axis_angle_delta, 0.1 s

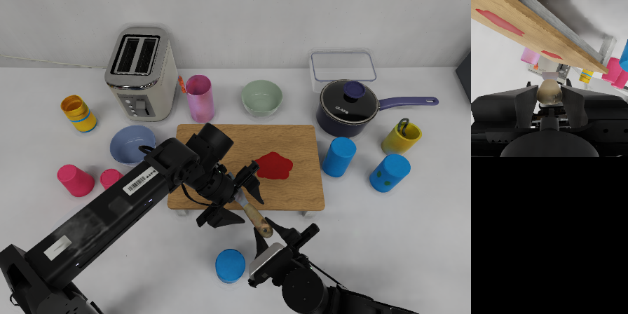R 205 -62 178, 82 45 -35, -56 73 -38, 28. L 240 -36 179, -18 -63 -75, -56 70 -45, 55. Camera 43 -12 789, 47 1 -88, 1 -100 -1

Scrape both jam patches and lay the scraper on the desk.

right gripper: 0.0
left position: 0.6 1.8 2.0; rotation: 0.91 -0.41 0.06 0.6; gripper: 5.6
